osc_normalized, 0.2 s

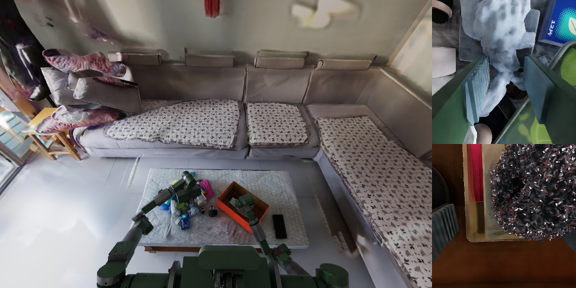R 473 -164 44, 28 -24 -93, -64 -77 1, 85. L 504 190 48, -19 -6 -98, -46 89 4, 31. Camera -75 43 1275, 68 -1 -73, 1 -100 2

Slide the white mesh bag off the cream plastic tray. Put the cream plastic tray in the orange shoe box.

[0.000, 0.000, 0.000, 0.000, 0.000, 0.000, -0.98, 0.001, 0.001, 0.001, 0.000, 0.000, 0.000, 0.29]
